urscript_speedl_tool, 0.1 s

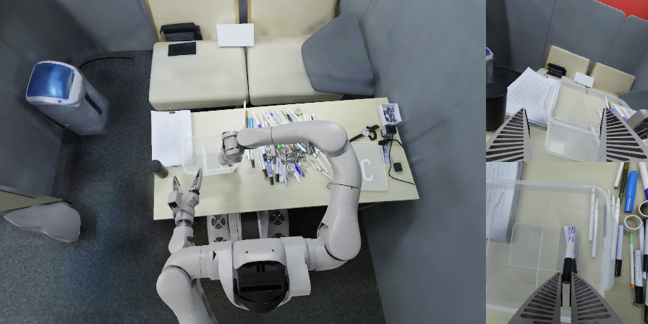R -79 1141 391, -11 98 13, 97 8 23, 13. L -255 1065 307, -8 37 93, 93 -31 21, 119. Camera 1272, -1 95 32, 100 1 0

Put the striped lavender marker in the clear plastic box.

speedl(in_tool([0.005, -0.006, -0.006, -0.01, 0.03, -0.02]), a=5) # right
rq_move(195) # right
speedl(in_tool([0.000, 0.000, 0.000, 0.00, 0.00, 0.00]), a=5) # left
rq_move(2) # left
